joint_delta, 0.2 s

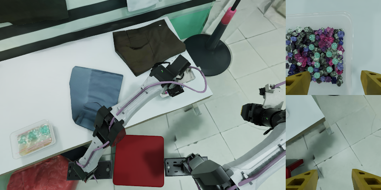R joints -58 79 89 -81 -19 -44, 192 -435 259, 45 -9 -89, -19 -98 1, 41. L joints -48 135 130 -58 1 22, 374 -190 128, 29 -34 -89, -92 -36 -16, 61. Camera 55 -36 832, 36 0 -93, -4 -100 -1

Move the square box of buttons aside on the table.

R499505504490491495499 L489549552483510513500
